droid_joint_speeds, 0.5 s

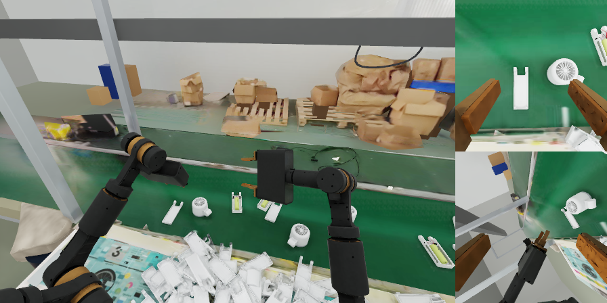R joints 138 -129 92 87 8 -80 -101, 586 -45 239, 59 73 -36, -51 -1 -86, 72. L joints -128 -105 123 -92 2 103 -21, 624 196 160, 49 -13 -86, -26 -97 -1, 56. Base. Camera 54 1 654, 84 1 -54, 1 -100 -1

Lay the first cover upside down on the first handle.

[0.00, 0.00, 0.00, 0.00, 0.00, 0.00, 0.00, 0.00, 0.00, 0.00, 0.00, 0.00, 0.00, 0.00, 0.00, 0.22, 0.033, 0.017, 0.013]
